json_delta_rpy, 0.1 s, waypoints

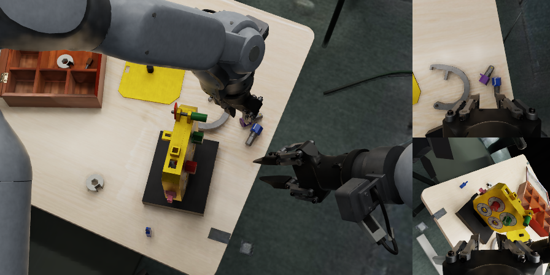R 409 66 192, 0 71 -70, 50 61 61, 31. L 534 147 73, 12 -9 -99, -15 -99 8, 29. Camera 108 33 1015, 35 15 -92, 40 -92 0

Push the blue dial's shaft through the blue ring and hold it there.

{"right": {"position": {"x": -0.1, "y": 0.1, "z": 0.0}, "rotation": {"roll": 0.1, "pitch": -0.6, "yaw": 0.0}, "grip": 0.35}, "left": {"position": {"x": -2.2, "y": -15.4, "z": -3.0}, "rotation": {"roll": 1.7, "pitch": 0.0, "yaw": 0.5}, "grip": 0.33}}
